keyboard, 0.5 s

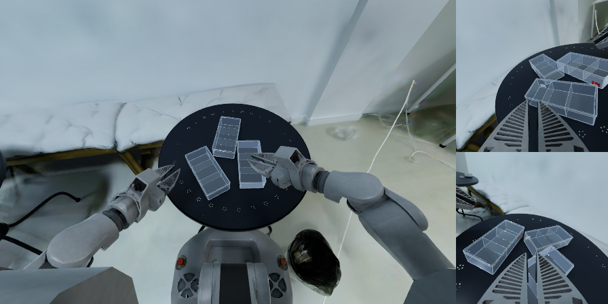R 92 541 368, -60 51 62, 61 -21 76, 16. L -181 545 324, 29 50 82, 82 31 -48, 16. Base. Head 0 54. Camera 685, 1 80 59, 100 -1 0

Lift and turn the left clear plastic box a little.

R> a56 f41 w18 k2 q16 l5 x16 L> d16 f33 w8 k1 e9 j7 x16
